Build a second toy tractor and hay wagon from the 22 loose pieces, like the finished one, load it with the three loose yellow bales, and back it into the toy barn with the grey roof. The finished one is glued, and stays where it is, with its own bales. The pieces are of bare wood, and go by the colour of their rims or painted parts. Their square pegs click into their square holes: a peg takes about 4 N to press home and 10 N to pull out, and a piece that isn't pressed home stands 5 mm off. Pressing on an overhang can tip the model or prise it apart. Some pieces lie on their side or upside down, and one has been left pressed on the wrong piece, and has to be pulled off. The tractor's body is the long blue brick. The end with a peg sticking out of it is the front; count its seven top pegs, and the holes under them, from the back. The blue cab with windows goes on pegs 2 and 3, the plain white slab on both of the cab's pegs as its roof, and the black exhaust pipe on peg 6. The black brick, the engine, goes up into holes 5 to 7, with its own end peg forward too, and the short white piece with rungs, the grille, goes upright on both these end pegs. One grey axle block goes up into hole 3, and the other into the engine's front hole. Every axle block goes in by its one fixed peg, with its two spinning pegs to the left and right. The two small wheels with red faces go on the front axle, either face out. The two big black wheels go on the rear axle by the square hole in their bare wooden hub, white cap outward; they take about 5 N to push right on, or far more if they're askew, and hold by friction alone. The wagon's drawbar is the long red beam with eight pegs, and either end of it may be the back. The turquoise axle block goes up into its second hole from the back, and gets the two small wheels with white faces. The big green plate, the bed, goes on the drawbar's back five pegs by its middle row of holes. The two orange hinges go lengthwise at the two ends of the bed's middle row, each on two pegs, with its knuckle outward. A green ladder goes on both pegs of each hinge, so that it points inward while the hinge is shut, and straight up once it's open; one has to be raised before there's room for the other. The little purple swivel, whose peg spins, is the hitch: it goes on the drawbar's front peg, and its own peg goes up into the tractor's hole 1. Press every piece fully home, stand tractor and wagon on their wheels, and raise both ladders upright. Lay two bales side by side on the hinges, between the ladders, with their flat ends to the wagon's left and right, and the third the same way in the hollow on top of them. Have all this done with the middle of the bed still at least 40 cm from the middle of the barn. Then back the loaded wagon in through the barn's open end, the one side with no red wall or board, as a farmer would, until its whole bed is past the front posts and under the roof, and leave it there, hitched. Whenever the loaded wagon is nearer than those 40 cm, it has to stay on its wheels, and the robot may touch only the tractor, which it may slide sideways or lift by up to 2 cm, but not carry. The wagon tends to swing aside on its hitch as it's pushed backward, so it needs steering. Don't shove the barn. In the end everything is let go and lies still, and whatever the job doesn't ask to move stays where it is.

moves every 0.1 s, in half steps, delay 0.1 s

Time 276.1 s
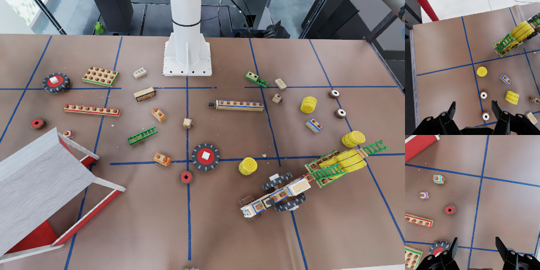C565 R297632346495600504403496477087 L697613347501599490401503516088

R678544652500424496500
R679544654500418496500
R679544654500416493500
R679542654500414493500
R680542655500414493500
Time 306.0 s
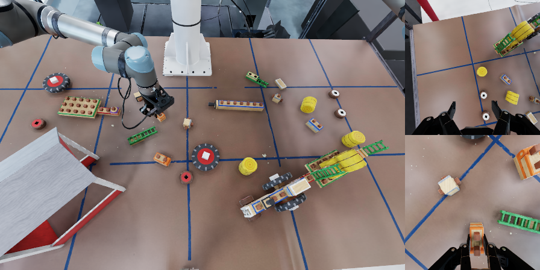C565 R456670356501600500430500429032 L697613347501599490401503516087

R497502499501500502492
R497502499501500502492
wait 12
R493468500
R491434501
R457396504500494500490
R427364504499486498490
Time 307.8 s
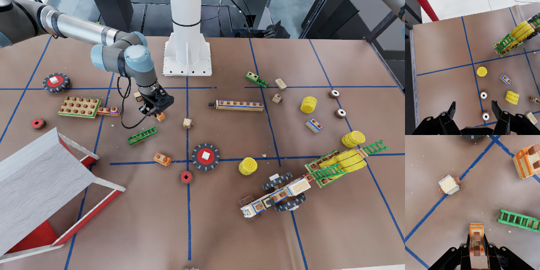C565 R455667356500600500430500429031 L697613347501599490401503516087

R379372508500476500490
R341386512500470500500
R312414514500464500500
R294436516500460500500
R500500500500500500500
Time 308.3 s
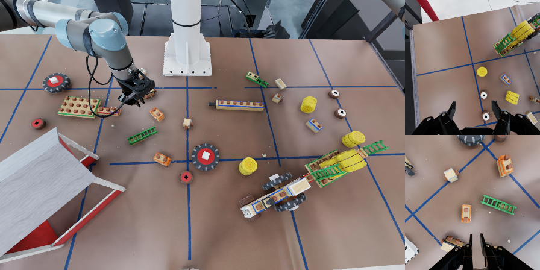C565 R437651357500600500439500421021 L697613347501599490401503516087

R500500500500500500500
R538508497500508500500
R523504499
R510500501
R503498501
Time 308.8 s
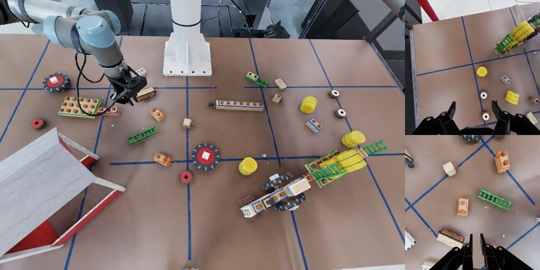C565 R433650357500600500441500420021 L697613347501599490401503516087

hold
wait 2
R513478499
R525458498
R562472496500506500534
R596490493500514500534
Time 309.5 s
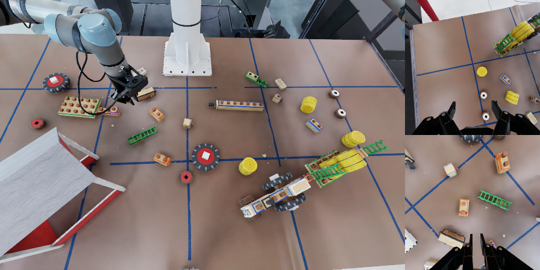C565 R435648358500600500440500420021 L697613347501599490401503516087

R612518493500518500534
R619544493500520500534
R595560496500516500519
R570570498500510500500
R544556498500506500500
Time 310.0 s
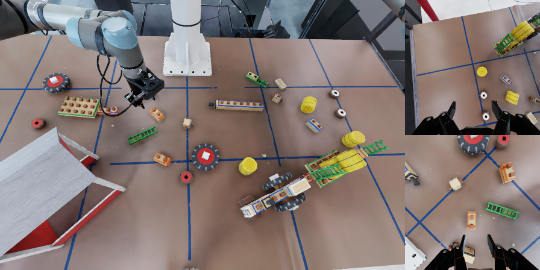C565 R449651357500600500434500425055 L697613347501599490401503516087

R523542499
R512524500
R504514500
R503508501
R502504499
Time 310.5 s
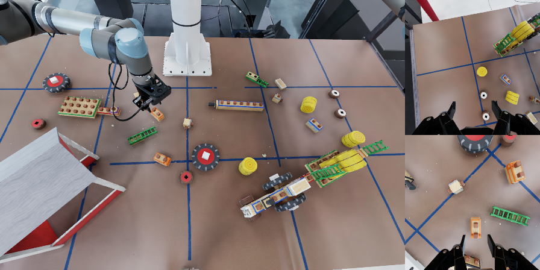C565 R454656356500600500432500426055 L697613347501599490401503516087

hold
hold
hold
hold
R498530501500500500487
R497560499500500500487
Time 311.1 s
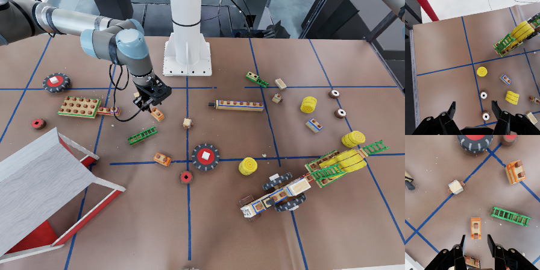C565 R454657356500600500432500426055 L697613347501599490401503516087

R497576499500500500487
R496584500
R494568502500500500493
R496552500500500500495
R497534502500500500495
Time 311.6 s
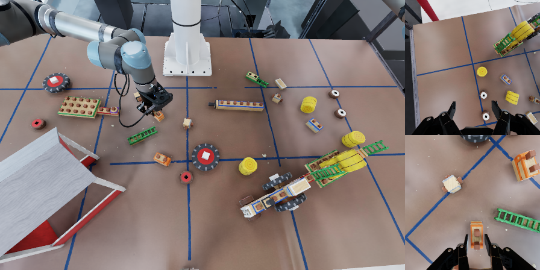C565 R454667356500600500433500426042 L697613347501599490401503516087

R497520502500500500495
R497512502500500500486
R496506500500500500487
R496504500500502500487
R496502500
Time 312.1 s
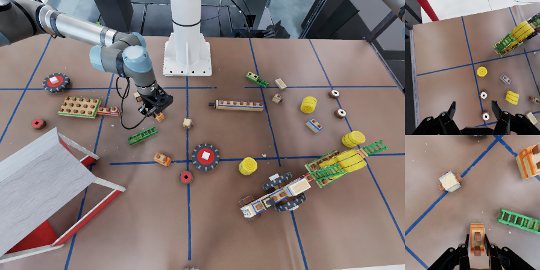C565 R454670356500600500433500426034 L697613347501599490401503516087

R496500500500502500493
R492494503501502502493
R495494503501500502493
R495494503
R497496502
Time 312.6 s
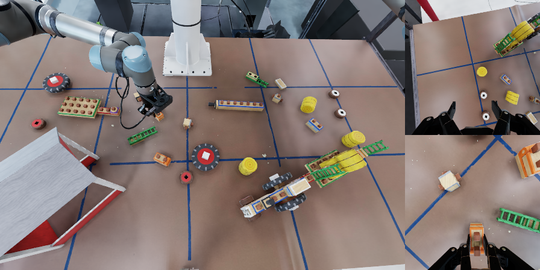C565 R453669357500600500432500426031 L697613347501599490401503516087

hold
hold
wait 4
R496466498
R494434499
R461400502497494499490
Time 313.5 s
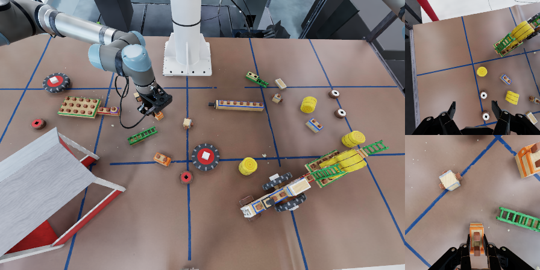C565 R453668357500600501433500426031 L697613347501599490401503516087

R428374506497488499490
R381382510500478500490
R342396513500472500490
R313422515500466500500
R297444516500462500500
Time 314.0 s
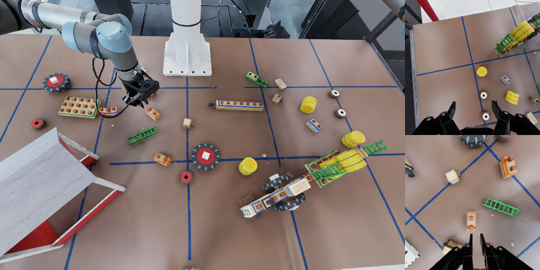C565 R440652358500600500438500421021 L697613347501599490401503516087

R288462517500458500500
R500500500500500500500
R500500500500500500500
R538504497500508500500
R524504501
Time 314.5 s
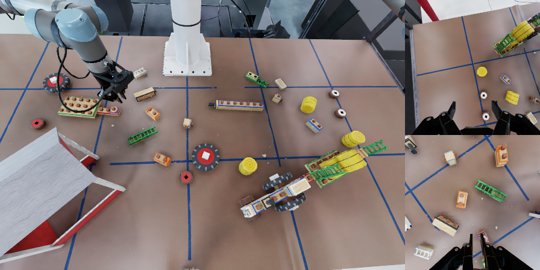C565 R423647358500600500448500415021 L697613347501599490401503516087

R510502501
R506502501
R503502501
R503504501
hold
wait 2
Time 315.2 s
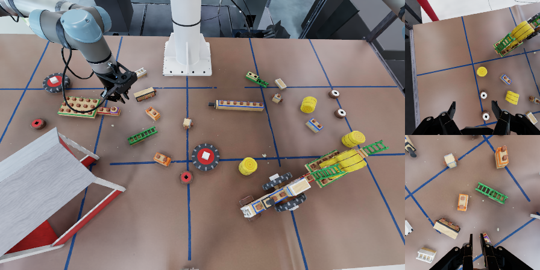C565 R425648358500600500446500416021 L697613347501599490401503516087

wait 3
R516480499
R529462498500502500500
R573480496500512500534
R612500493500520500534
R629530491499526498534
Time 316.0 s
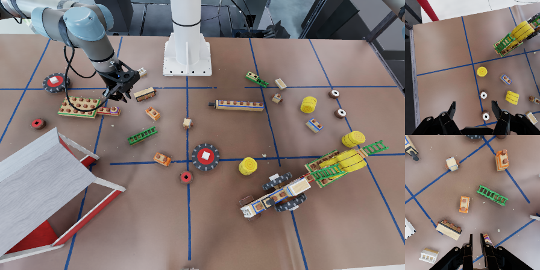C565 R429646358500600500445500416021 L697613347501599490401503516087

R636554494500528500534
R610570494500522500519
R583578497500516500500
R551562498500508500500
R531544499
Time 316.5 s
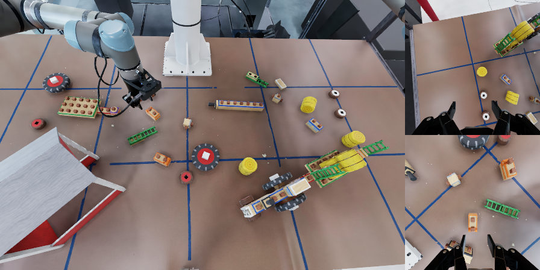C565 R446653357500600500436500424055 L697613347501599490401503516087

R514524500
R507512500
R503506501
hold
hold
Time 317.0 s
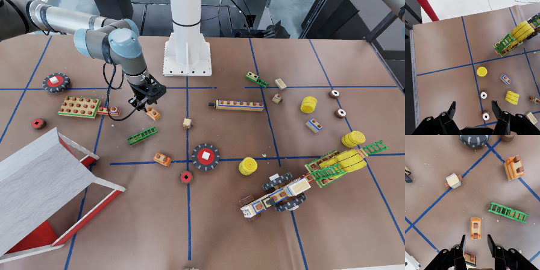C565 R449658357500600500435500424055 L697613347501599490401503516087

hold
hold
hold
R499528498500502500487
R499558498500502500487
R499574498500502500487
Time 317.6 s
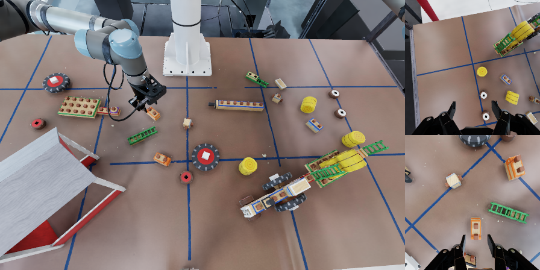C565 R449659357500600500435500424055 L697613347501599490401503516087

R497582499
R497568499500500500493
R496552500500500500495
R496534500500500500495
R497520502500500500495
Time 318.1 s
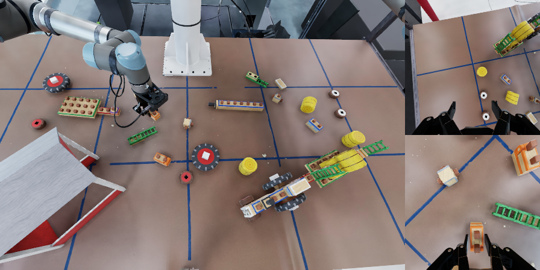C565 R449669357500600500434500425040 L697613347501599490401503516087

R498510501500500500486
R498506501500500500487
R497504499501500502487
R497502499
R497502499501500502492
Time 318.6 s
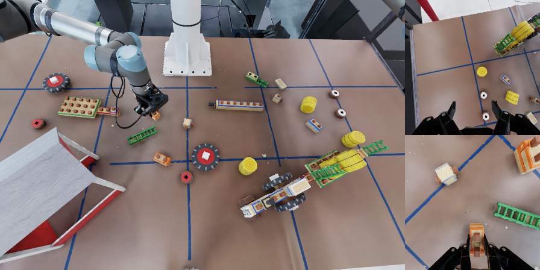C565 R449670357500600500434500425032 L697613347501599490401503516087

R497502499501500502492
R497502499500500500492
R497502499
R497502499
hold
R496502500
R496502500
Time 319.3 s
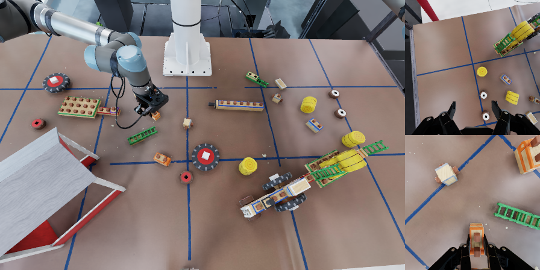C565 R449670357500600500434500425032 L697613347501599490401503516087

R496502500
R496502500
R496502500
R496502500
R496502500
R496502500
R496502500
R493466500
R488430500
R452390502501492502490
R417360503500484500490
R365370508500474500490
R325388512500466500490
R296416515500460500490
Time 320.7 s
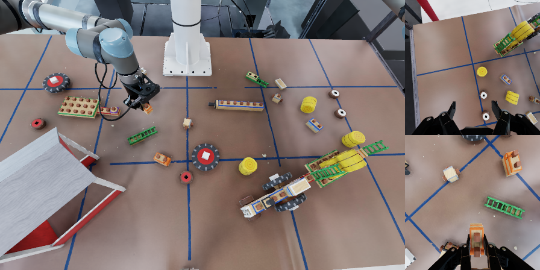C565 R440656358500600500439500421032 L697613347501599490401503516087

R278440517500456500490
R269458517500452500490
R264472518500450500490
R262482517500450500490
R260488518500450500490
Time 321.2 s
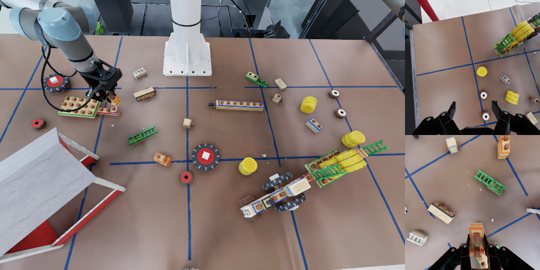C565 R411648360500600500456500410032 L697613347501599490401503516087

R260496518499452498490
R260502518499454498490
R274514519499460498490
R286528518500466500490
R333548514500476500490
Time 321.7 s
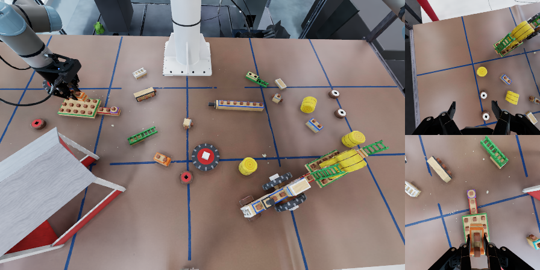C565 R372648362500600500482500402032 L697613347501599490401503516087

R374566512500482500490
R420556509500490500490
R454542506
R474524505
R488512503
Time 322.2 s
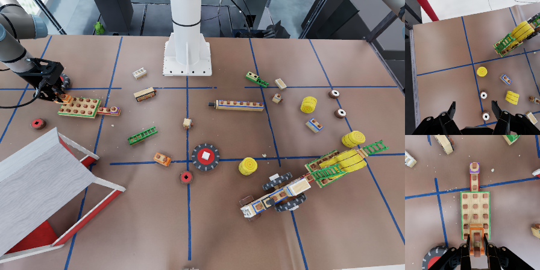C565 R355655363500600500490500400032 L697613347501599490401503516087

R494506502
R496502500
hold
hold
hold
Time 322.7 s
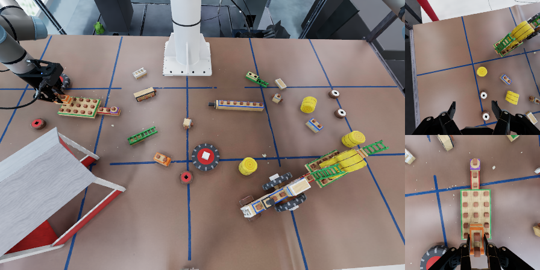C565 R353656364500600500491500400032 L697613347501599490401503516087

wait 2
R502508499
R502516496
R502516496
R505514497
R505510497
R506506498
R506504498
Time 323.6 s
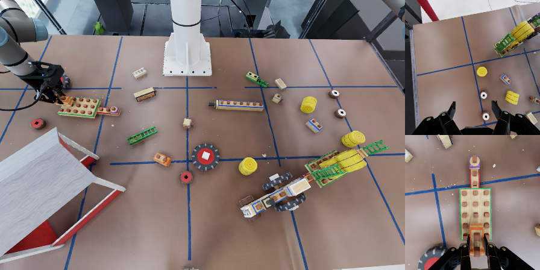C565 R353658363500600500491500400032 L697613347501599490401503516087

R504502500
R504502500
hold
hold
hold
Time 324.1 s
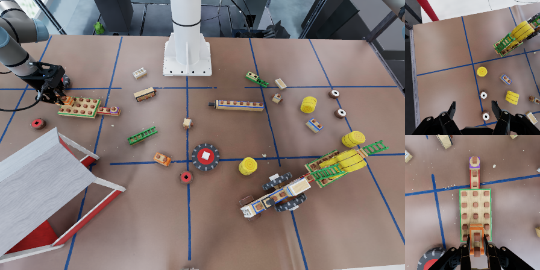C565 R353659363500600500491500400032 L697613347501599490401503516087

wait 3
R497500499
hold
hold
R497502499
hold
R498504501
R500504500
R500504500
R500504500
R500504500
R503504501
R503506501
R503506501
R500500500
R500500500
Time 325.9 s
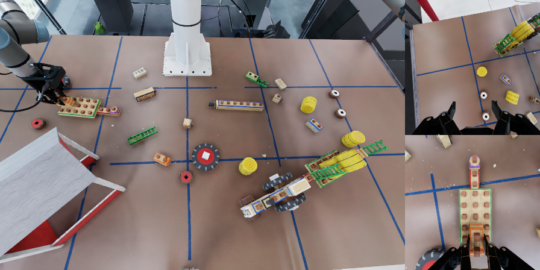C565 R353660363500600500491500400032 L697613347501599490401503516087

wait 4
R502492499
R502486499
R502488499
R500490500497500502490
R498494501
